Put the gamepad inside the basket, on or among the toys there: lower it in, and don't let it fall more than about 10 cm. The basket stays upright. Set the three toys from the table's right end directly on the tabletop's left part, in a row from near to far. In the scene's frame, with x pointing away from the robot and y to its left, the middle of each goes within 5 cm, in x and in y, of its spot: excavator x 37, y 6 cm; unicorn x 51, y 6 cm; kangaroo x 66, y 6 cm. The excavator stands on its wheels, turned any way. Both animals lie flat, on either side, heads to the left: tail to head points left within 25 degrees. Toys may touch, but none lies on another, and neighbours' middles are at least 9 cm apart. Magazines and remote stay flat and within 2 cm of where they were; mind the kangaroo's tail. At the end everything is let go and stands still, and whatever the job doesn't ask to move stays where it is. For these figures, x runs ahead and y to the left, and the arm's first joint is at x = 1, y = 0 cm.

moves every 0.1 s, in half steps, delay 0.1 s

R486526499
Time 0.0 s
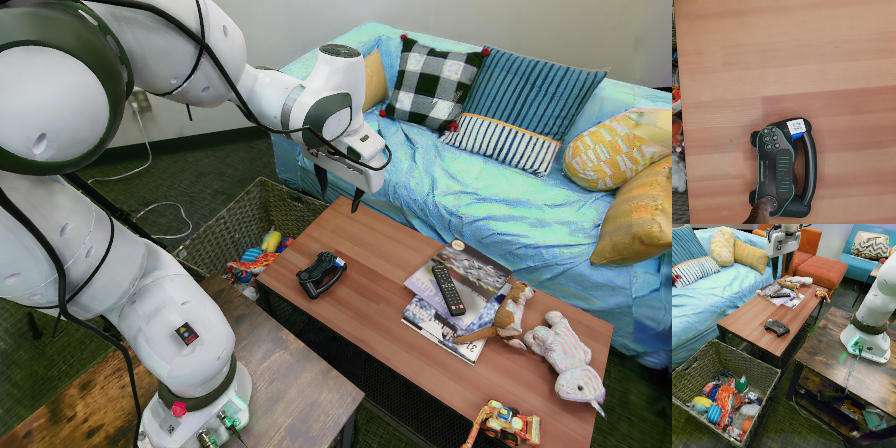C547 R501644402499600503577503436086e437525316

R472552501
R450602501498500498495
R432640502498502498495
R424670501498502498493
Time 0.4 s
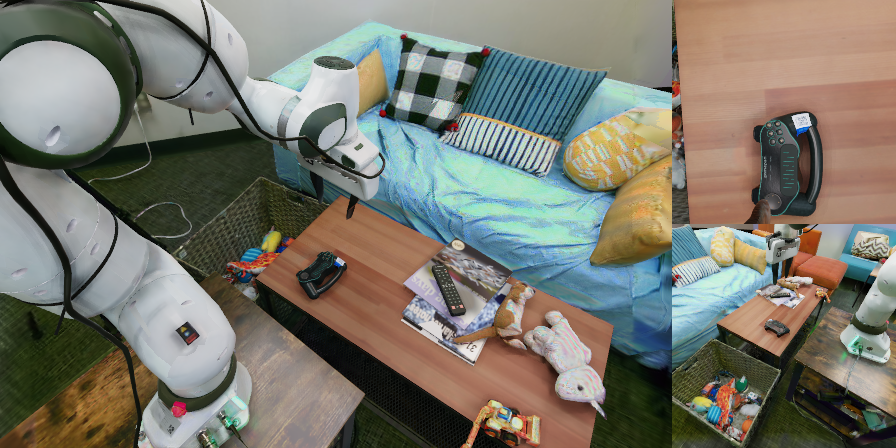C547 R496654402499600502577503436082e439526320

R426686501496502498495
R440684499496502498494
R452678502
R468642507
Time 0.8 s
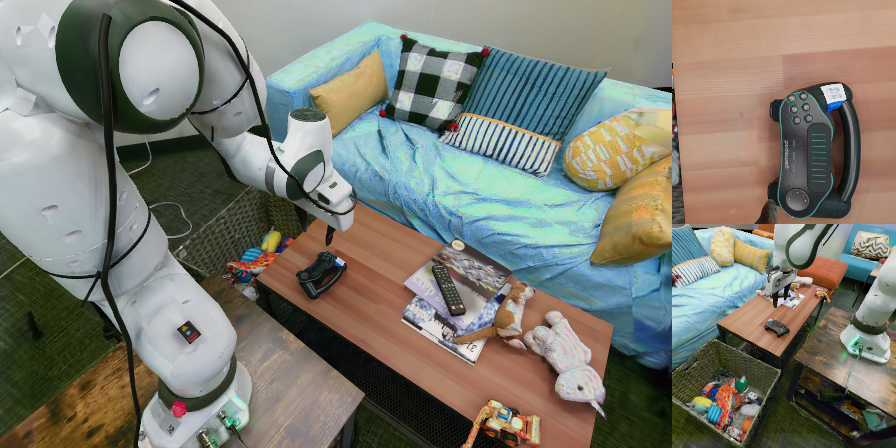C547 R486680400500600500577500436076e449528333

R481610510
R495564510
R505530514
R511508515
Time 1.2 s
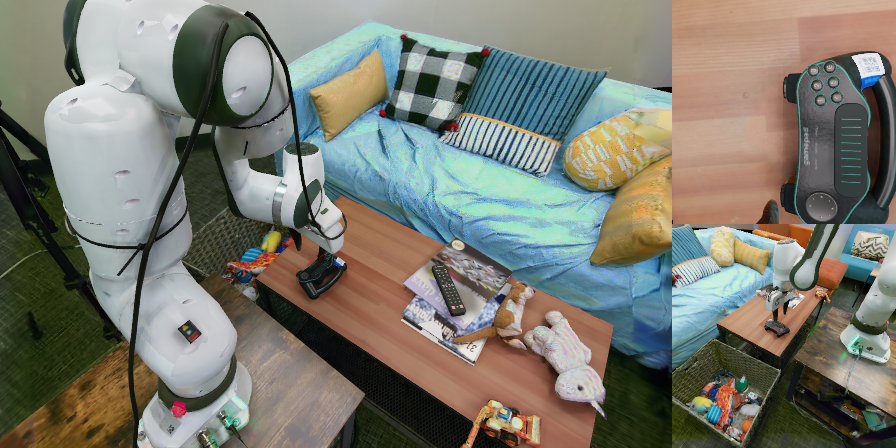C547 R482694400498600499577501436076e458533344

R511498513
R509496511
R507498507
R507498505
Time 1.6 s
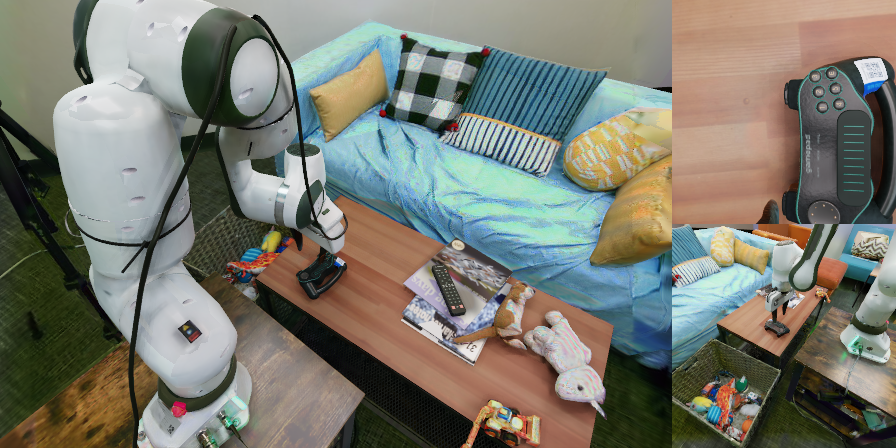C547 R483694401499600500577501436076e459534345

R504500504
hold
hold
hold
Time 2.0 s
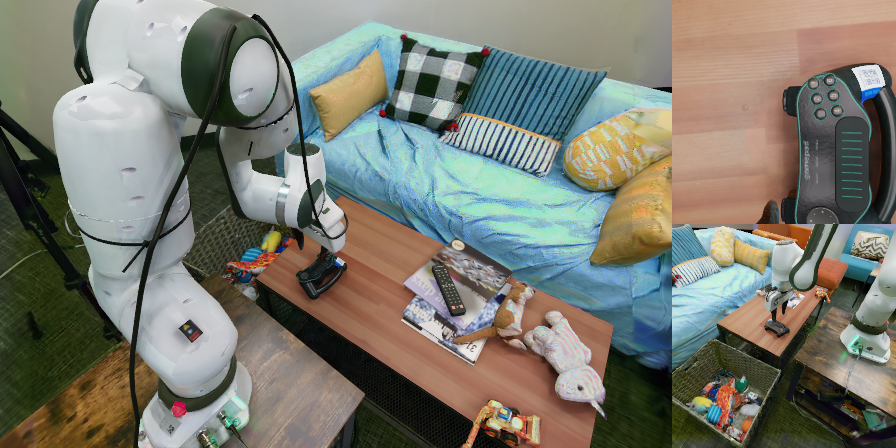C547 R483694402499600500576501435076e460534345

hold
R509526509
R518552516498502500500
R520586518
R518614518
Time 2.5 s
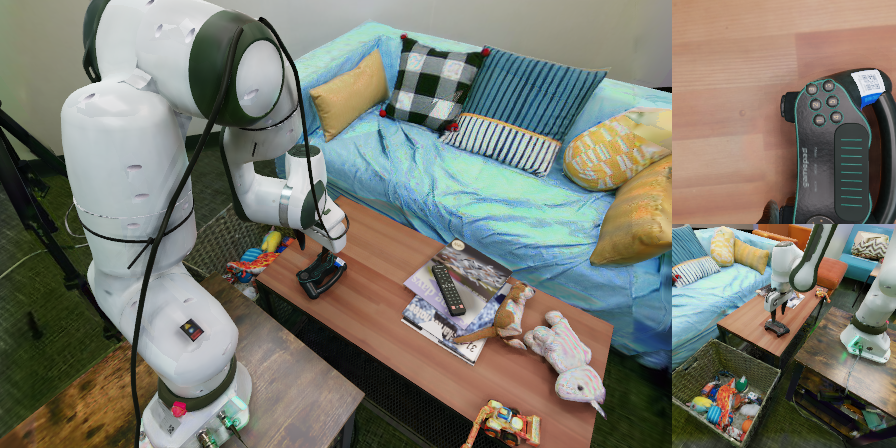C547 R485697403500600500576500435076e462537349

R509612515
R505600512
R503578510
R503560510
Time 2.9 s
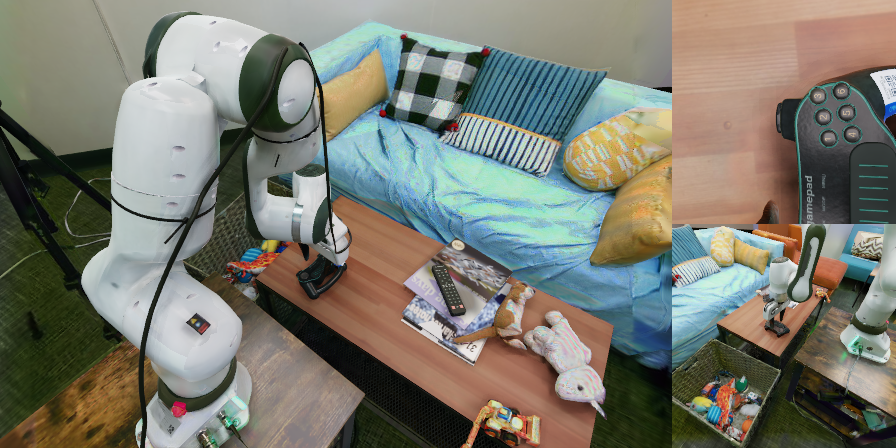C547 R486712403499600499576500435076e468546360

R505536508
R503520508
R503506506
R502500504
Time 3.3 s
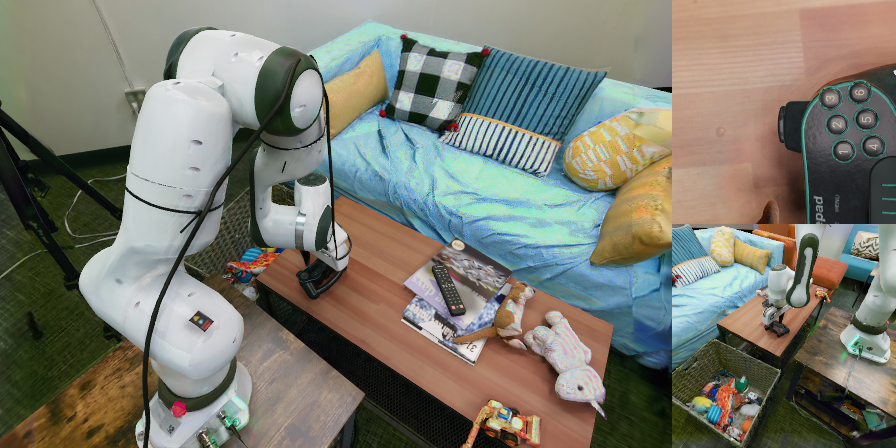C547 R486717404499600499576500435076e470550365

R502498502
hold
R500498502502500498460
R500498500502500500460
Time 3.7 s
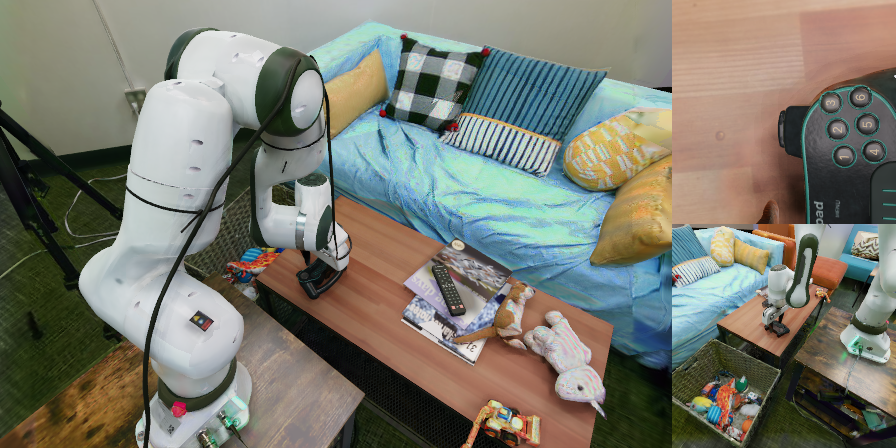C547 R487717404500600500576500435062e470551365

R498498500500500500460
R498498498500500500460
R498498498500500500460
R498498498500500500460
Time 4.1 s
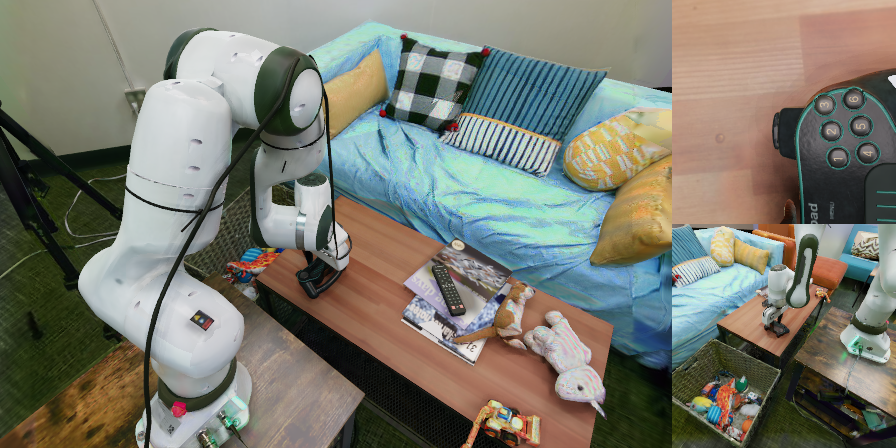C547 R487717405500600500576500435058e469550365

R494476501
R492452503
R489418507
R483388508
R486388499
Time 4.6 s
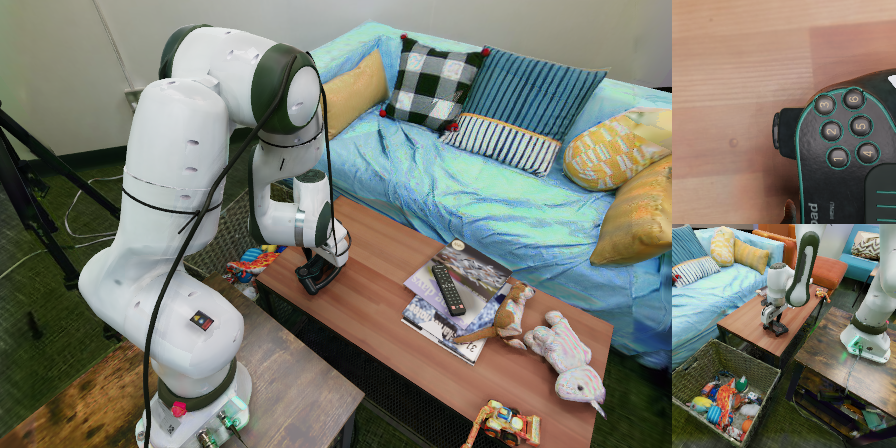C547 R485712408500600501576501435058e468547362

R489398489
R492430481
R494458474
R496476476494498503490
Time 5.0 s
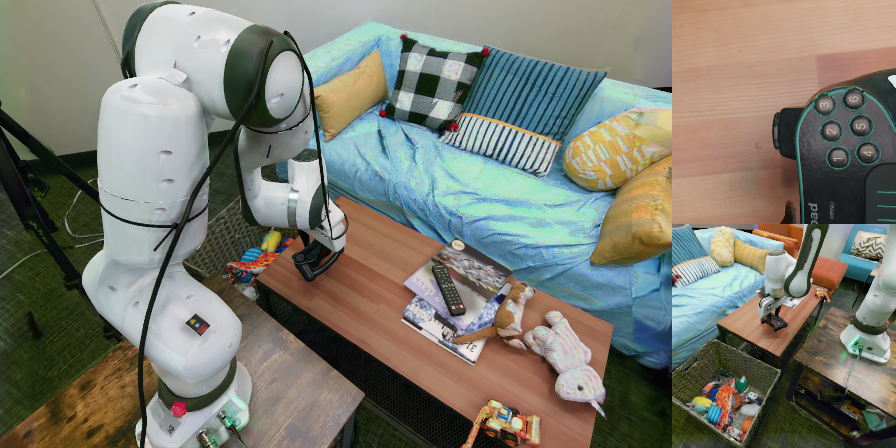C547 R485701409501600502575500434058e464540354

R496486478494498503490
R496486482496496502490
R499486484496496502490
R499486488
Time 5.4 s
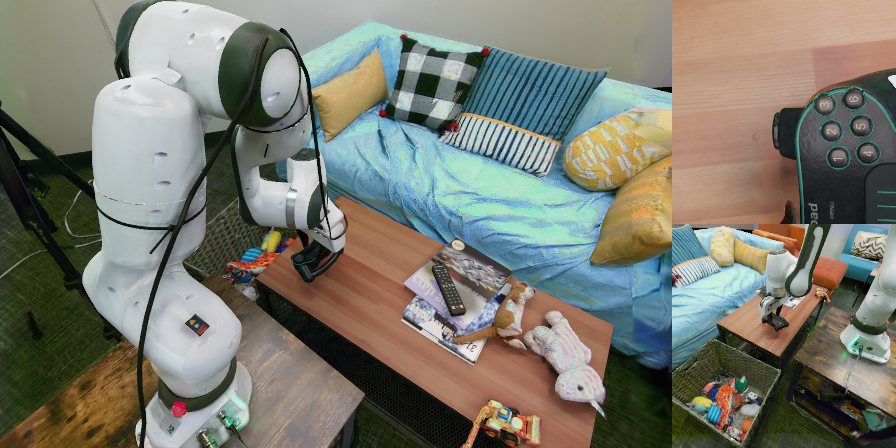C547 R484701407500600501576500434058e463539353

R501488492
R500490496
R500496498
hold
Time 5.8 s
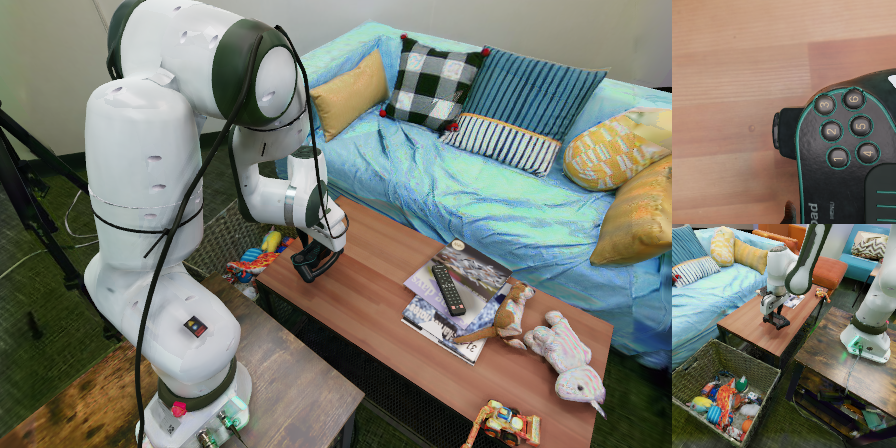C547 R484699406500600500576500435058e463538351

hold
R500504502
R500504504
R500504504
R500504504
R500504504
R500504504
R500504504
R500504504
R500504504
R500504504
R500504504
R500502504
R500502504
R500500504
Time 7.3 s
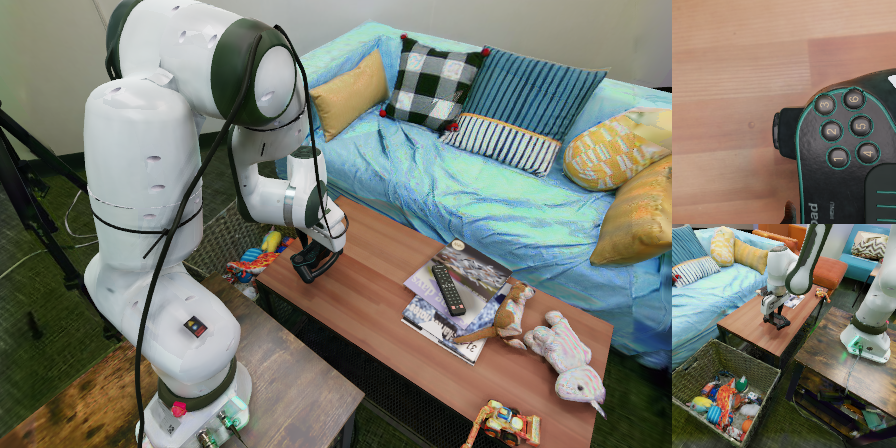C547 R484699406500600500576500435058e463538351

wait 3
R475500514
R452500528500496500490
R409498554500492500490
R376498573500490500490
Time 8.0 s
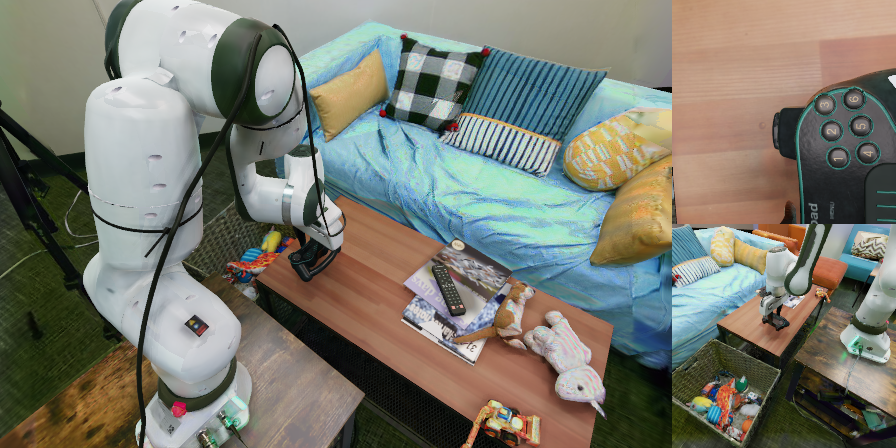C547 R479699409500600500578500437058e461538353

R351498586498488500490
R343498590498486500490
R343498590496486498490
R349502590496486498490
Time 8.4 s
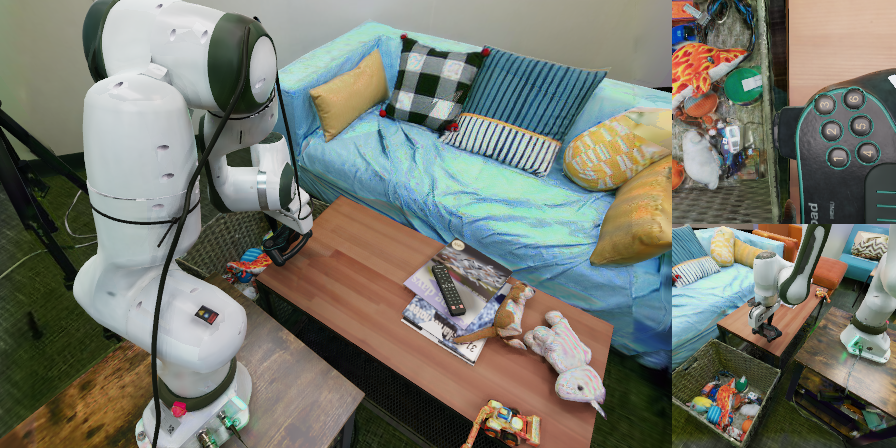C547 R455698423499600502582502443058e454540358

R353516590496486496490
R357532589496484496490
R371568584496482496490
R381600581496482496490
